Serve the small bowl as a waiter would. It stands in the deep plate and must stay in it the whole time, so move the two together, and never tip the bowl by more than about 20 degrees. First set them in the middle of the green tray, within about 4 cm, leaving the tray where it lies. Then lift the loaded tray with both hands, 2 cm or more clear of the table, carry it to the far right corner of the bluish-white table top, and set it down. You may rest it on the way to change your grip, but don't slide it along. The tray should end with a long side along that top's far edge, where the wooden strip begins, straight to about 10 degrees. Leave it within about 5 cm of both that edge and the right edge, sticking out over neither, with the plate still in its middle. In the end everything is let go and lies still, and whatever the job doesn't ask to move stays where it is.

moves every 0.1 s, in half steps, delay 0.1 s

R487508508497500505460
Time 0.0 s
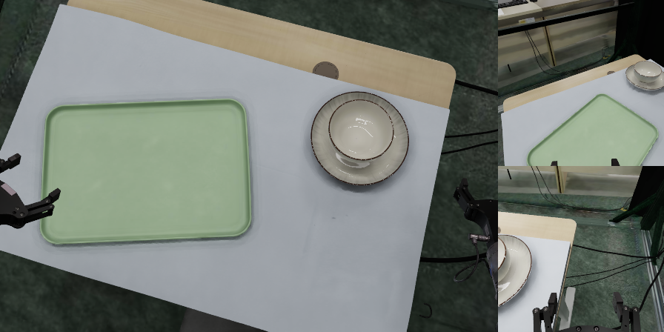C575 R597739306512559580599499485071e574699176 L426705304551558564576503435071e410671185

R474516518493500509460
R467518523487500520461
R469518523482500527480
R476512526480500529492
R475512524480500529500
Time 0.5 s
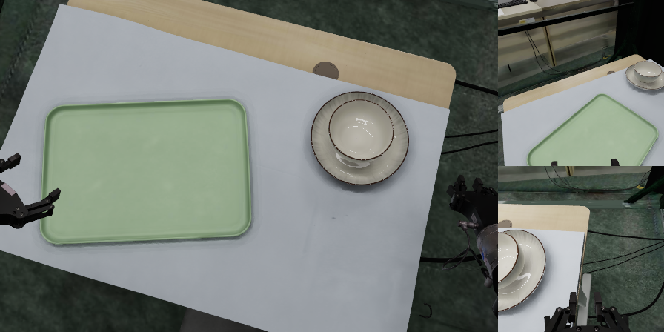C575 R590743310502569572598513485022e573700185 L426705304551558564576503435071e410671185

R478510526480500529500
R475512524478500532500
R478512526480500531500e516494568
R476512526480502531500e547486558
R481516521478500528500
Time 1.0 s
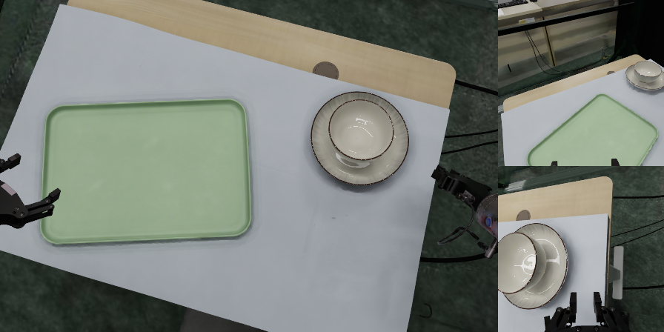C575 R582747315479579558590538480021e575700201 L426705304551558564576503435071e410671185

R485518518476498526500
R486520516476498526500
R488522516478498526500
R486522516479500523500
R490520514483500519500
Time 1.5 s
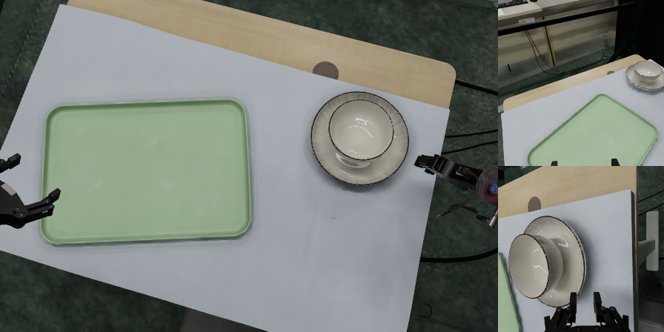C575 R575752320456580541577557471021e590693215 L426705304551558564576503435071e410671185

R492516511486500516500
R495514507491500509500
R497514505495500505500
R495512505e520480515
R491512505496500503500e523478517
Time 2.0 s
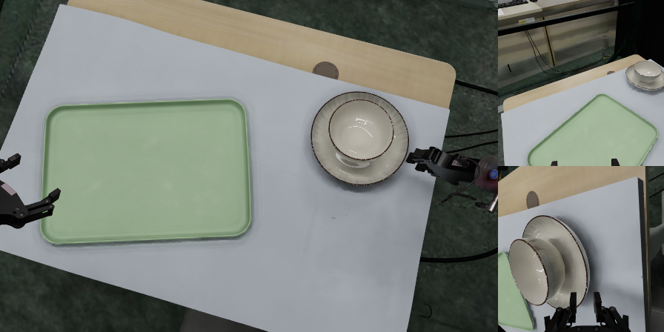C575 R572755322447577535570563466021e594687223 L426705304551558564576503435071e410671185

R500516500494498499500
R498512502
R496506503
Re509492503
Re510492502
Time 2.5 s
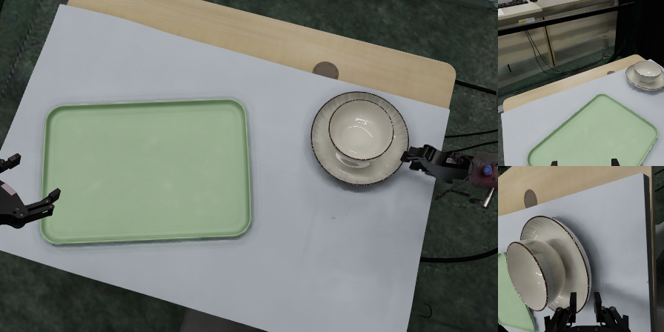C575 R571757323446578533569563465021e596684226 L426705304551558564576503435071e410671185

R508502499
R506502499
R504502499
R504502497
hold
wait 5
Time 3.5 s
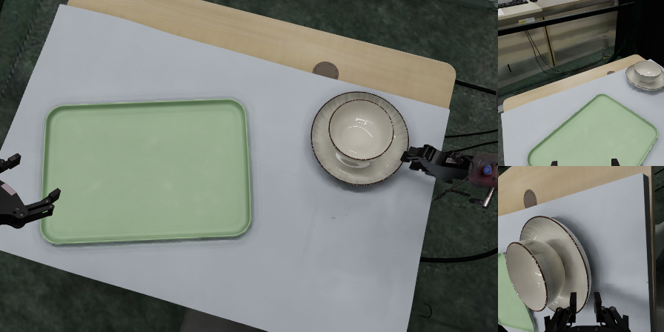C575 R571757323447578533570562465021e597683227 L426705304551558564576503435071e410671185

hold
R499512506
R500522512
R492526513
R488522512
R487516508e499486518
R489514506e502486516
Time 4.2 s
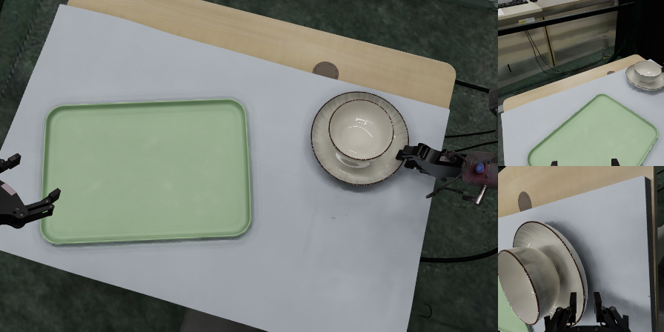C575 R570762325447578533570563465021e596682230 L426705304551558564576503435071e410671185

R497514505
R497512505
R493508505500500502495
R491508505500500502495
R494508503500500500489
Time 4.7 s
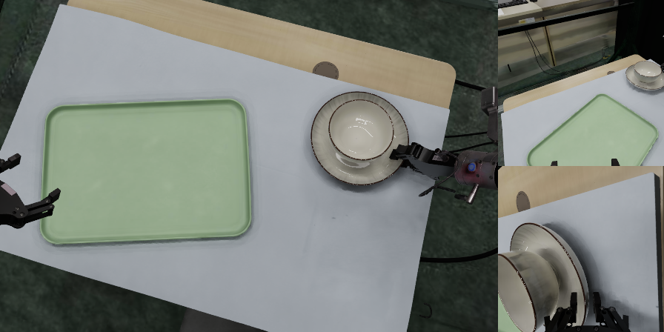C575 R568765326446578533569563465019e595680234 L426705304551558564576503435071e410671185

R492506503500500500491
R496504503500500500487
R496502503500500500492
R498502502500500500494
R498500502500500500494e505492505
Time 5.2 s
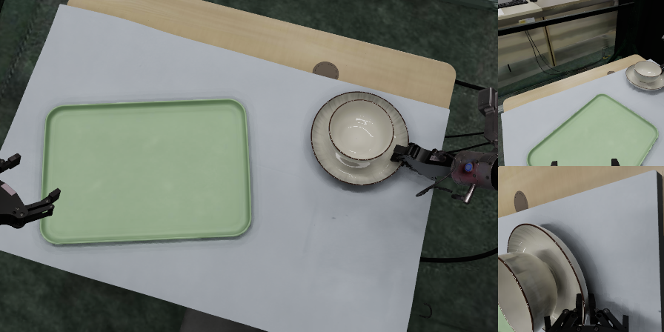C575 R567766326446577533569563465007e594679235 L426705304551558564576503435071e410671185

R498500502500500500494
hold
hold
hold
R502494502
R502488502
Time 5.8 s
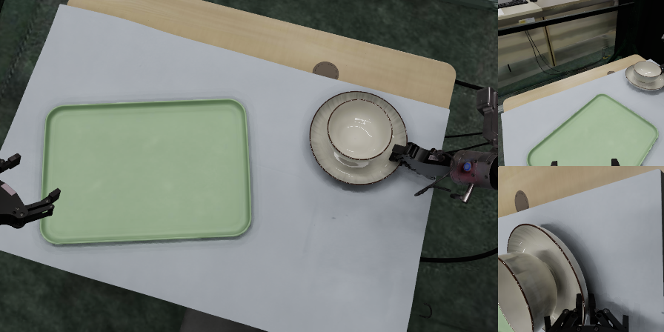C575 R567766327446577533569563465007e595679235 L426705304551558564576503435071e410671185

R500472502
R492458503
R470446504
R454444503
R433460498505498503494e507512477
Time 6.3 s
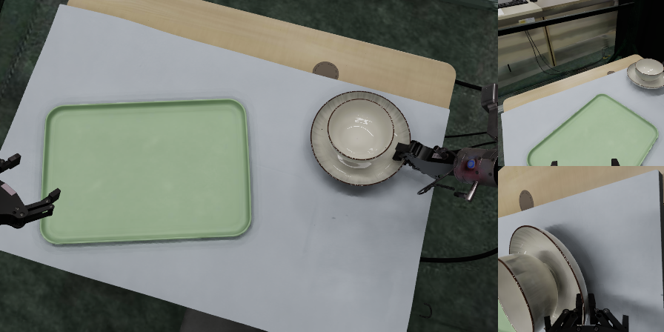C575 R566760325448579532570561463007e597680231 L426705304551558564576503435071e410671185

R422478495e499512482
R432492492
R428492492
R420488496503502506494
R422486495503500506494
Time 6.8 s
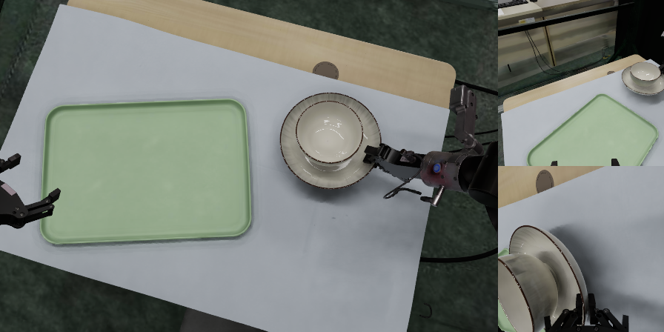C575 R551758323448579532571561463007e596684226 L426705304551558564576503435071e410671185

R424488495
R420488496
R422488493503500506494
R422488493
R420490492
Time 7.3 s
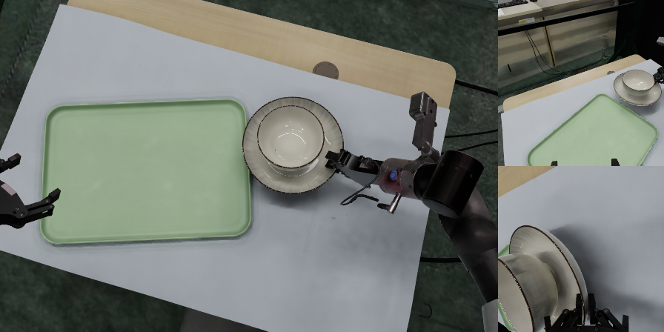C575 R535758321448579533570561463007e590689224 L426705304551558564576503435071e410671185

R422488493
R422486493501500504494
R422488493
R422486493
R422486493
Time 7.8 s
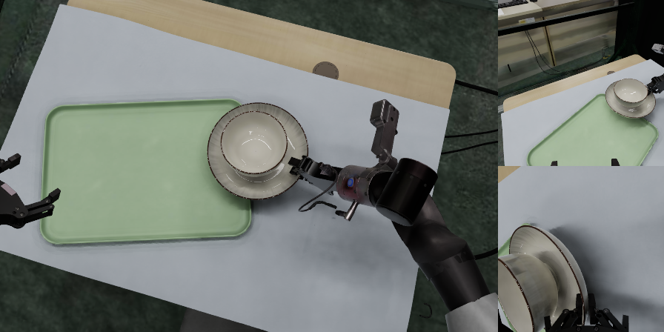C575 R519758318449579533569561462007e582692224 L426705304551558564576503435071e410671185

R422488493503502504494
R424486493
R422486491
R420488492
R426488491
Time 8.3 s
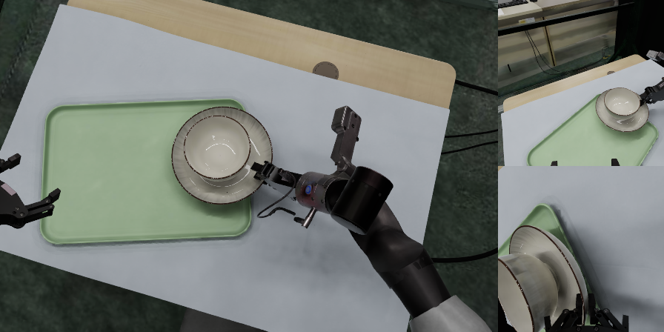C575 R505758317449579534569561461007e575694224 L426705304551558564576503435071e410671185

R428490492
R424492493502502502494e470496515
R426490491e476494516
R426488491
R427488497
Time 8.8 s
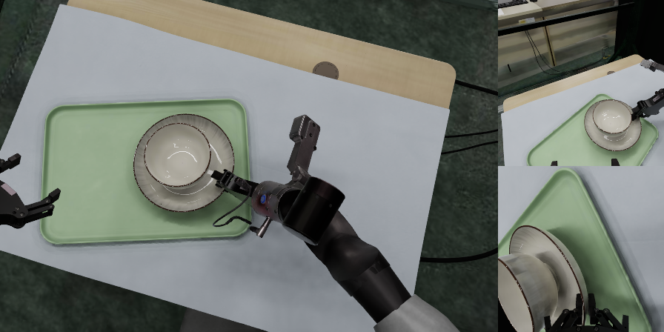C575 R487758313449579535568561461007e567693226 L426705304551558564576503435071e410671185

R428488494
R443498496
R457508498e485488518
R463510497e491488522
R474502502
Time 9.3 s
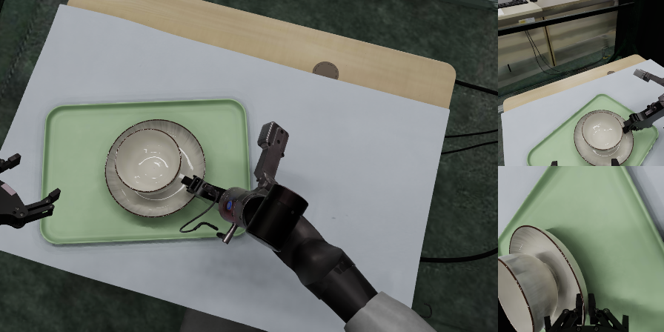C575 R475760311449579535568562460007e560692229 L426705304551558564576503435071e410671185

R480500503
R484504504
R489504506
R488502504e502490516
R488502504e507490517
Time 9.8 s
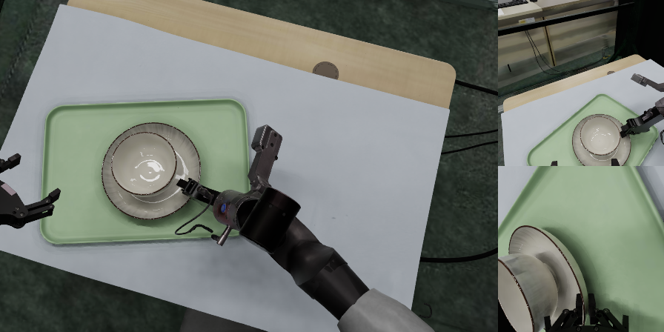C575 R473764311449578535568562461007e558691231 L426705304551558564576503435071e410671185

R495504505
R499508504
R496504503
hold
hold
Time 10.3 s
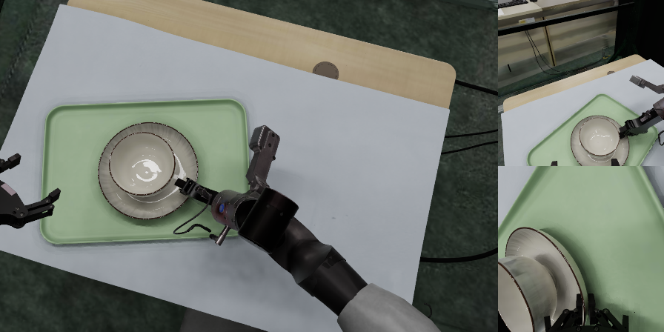C575 R472765312448578535568563461006e558690233 L426705304551558564576503435071e410671185

hold
R498500498500500500514 L494510503498500500460
R500500498500500500509 L489520508498498498460
R500500498500500500506 L487526510498498498461
L493516507498500500480
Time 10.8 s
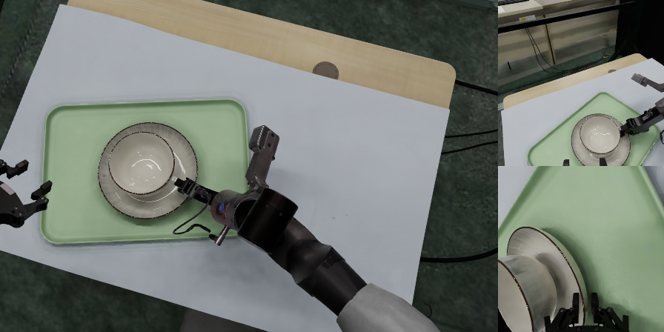C575 R472765312448578536568563462015e558690233 L424708305551558563577502436034e410671186

R502498498500500500506 L493516507496498499491
R502496498500500500506e516494510 L489520510491496497500
R502496498e518494511 L487526510490494498500
R504494501 L487524510490494498500
R504494499 L487526510490494498500
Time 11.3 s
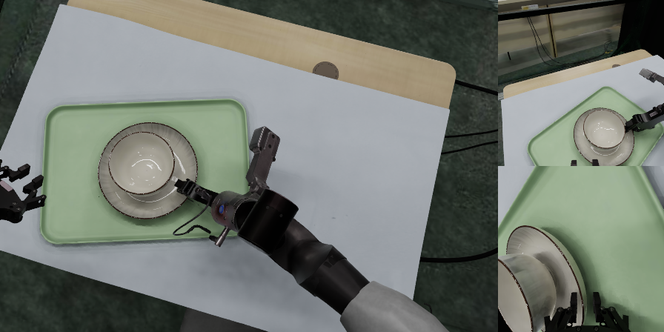C575 R472765311448578535568563461020e560689234 L421713307550561561579497439020e408672189

R502494498 L491516507494496499500
R504494497 L493516507491496497500
R505490495 L489522510487494496500
R507490495e521496505 L488524512485492496500
R505488495e523496507 L487524510485492496500
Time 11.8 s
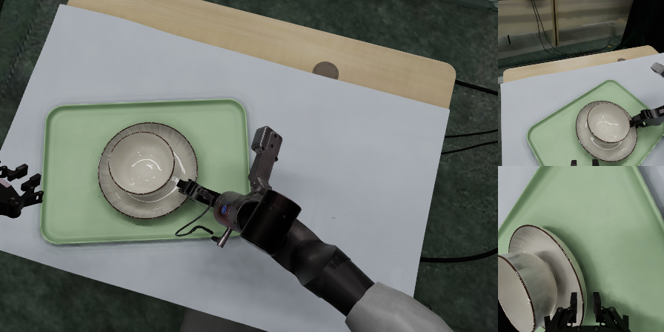C575 R473764311448578536568563462020e562689234 L419718308549565558581490443020e405672193

R506490499 L493516507491496497500
R510488497 L491516507491496497500
R515484494 L489522510487494496500
R519480493500498502500 L488524512485492496500
R518480495 L487524510485492496500
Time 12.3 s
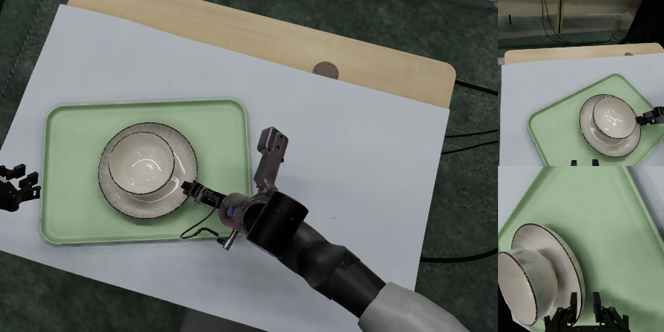C575 R476760309448578535568563462020e567689234 L416724310547571553584481450020e403673198

R514486496 L491516507491494497500
R516488500502494498500 L491516507491494497500
R523488503504490497500e530486514 L491522509487494496500
R529488506504490497500e535484515 L488524512485494496500
R531488505506490497500 L488524512485492496500
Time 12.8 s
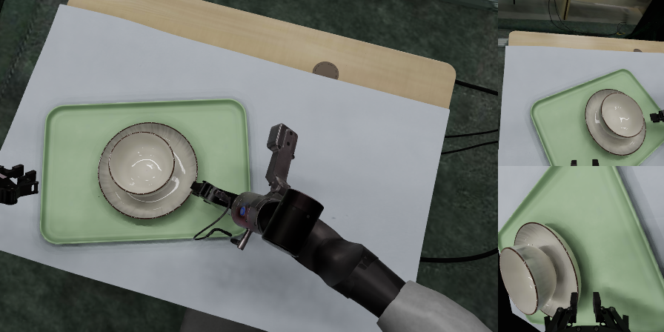C575 R480758309447578534570563466020e573688235 L413730312547575547587473458020e401673204

R519490503504492499500 L491516507490494498500
R519496503504492497500 L491516507491496497500
R521496505504490497500 L489522510487494496500
R526496508504488497500 L489524510485492496500
R528496510504488497500 L488522512485492496500
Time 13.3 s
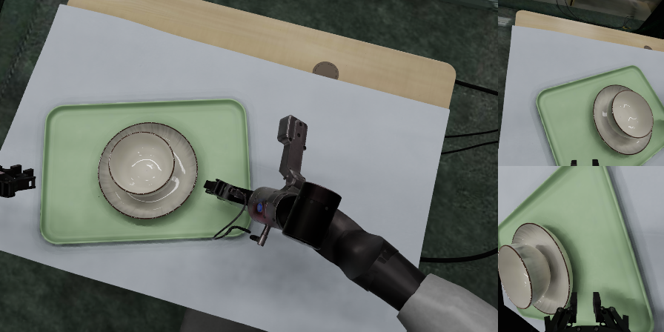C575 R486756310446578532574562474020e578685236 L410735314546578541588466467020e399674210

R522500509504494497500 L491516507491494497500e487490522
R524502509504494497500 L491516507491496497500e487488522
R523500507504490497500 L486524504486494498500
R532500511503490495500 L487526508483492496500
R530500510503490495500 L488524512485492496500
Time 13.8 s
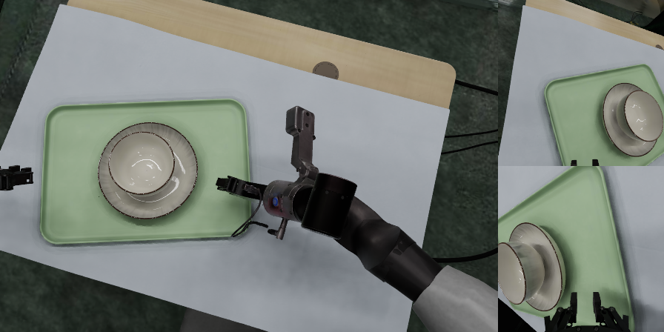C575 R491756311444578529577561483020e582683238 L407741315546581535589460476020e396672217

R521500507504492497500 L491516509491496497500
R521500507504492497500 L493514509491496497500
R526500508504490497500 L491520509487492496500
R530500512503490495500 L489524510485492496500e492488540
R530500510503490495500 L490524512485492496500e490486540
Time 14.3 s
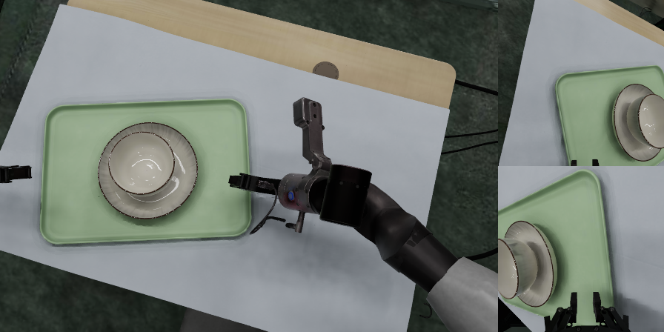C575 R497756313444578527580560492020e585680239 L405746317547583529588455487020e396672224

R521498507504494497500 L489518506490496499500
R517502508502496498500 L495516507494496499500
R513504504502496500500 L499518508493496497500
R513504506502496500500 L499520508491496497500
R513504504502496498500 L497518509492496499500
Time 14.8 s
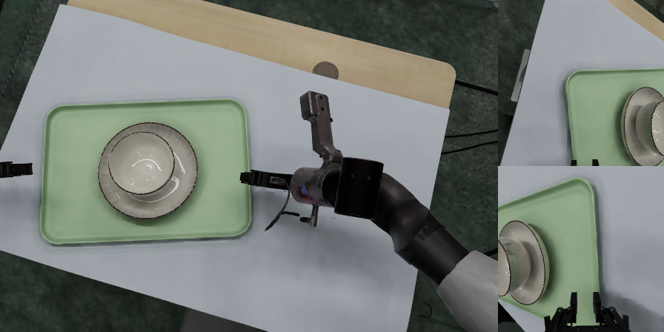C575 R501756315444579526581559498020e587678241 L404751319548584524587452495020e395671231

R513502506 L499514506494496499500
R511502504500496500500 L499512506e495488519
R511504504 L499514504496498499500e495486521
R511504506502498498500 L492514501494498501500
R505500503 L497510505496498499500
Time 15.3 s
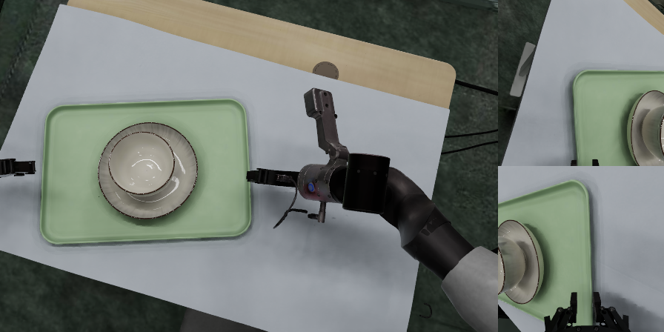C575 R503757316444579525581558500020e587677242 L403755320548585521587451499020e395670236

R504500501 L499506504
R502502502 L501506504498500500500
R500504502 L503506504
R498504502 L505506503
R496502501500498500500 L504508501
